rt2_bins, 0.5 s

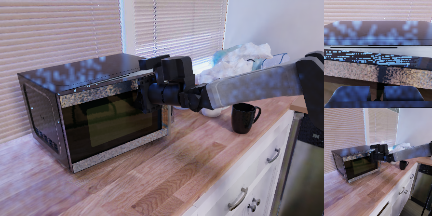R 669 23 173, 98 0 -20, 0 -100 0, 0. Camera 156 475 470, 61 -68 -41, -74 -67 0

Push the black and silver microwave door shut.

0 143 128 129 129 117 128 255
